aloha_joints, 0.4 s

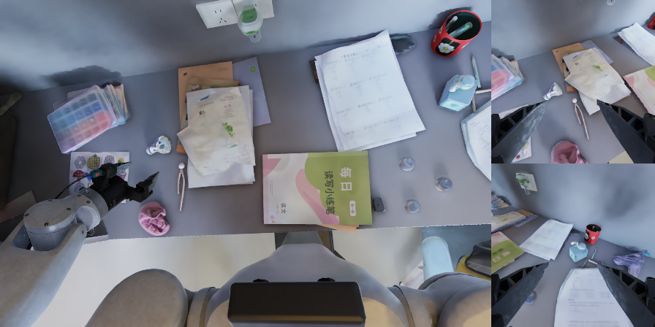R joints -4 31 -26 -91 61 -11 50, 266 -502 204, 72 39 -57, 49 -87 3, 82. L joints 41 36 -3 -127 -73 13 -18, 258 384 194, 54 -24 -81, -39 -92 2, 83. Camera 152 -14 876, 15 18 -97, -6 -98 -19
[0.719, 0.626, -0.052, -2.212, -1.282, 0.220, -0.318, 1.00, -0.076, 0.549, -0.450, -1.596, 1.073, -0.184, 0.865, 0.99]

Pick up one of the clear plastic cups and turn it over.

[0.708, 0.603, -0.092, -2.156, -1.382, 0.282, -0.409, 0.50, -0.101, 0.541, -0.459, -1.650, 1.002, -0.181, 0.828, 0.49]
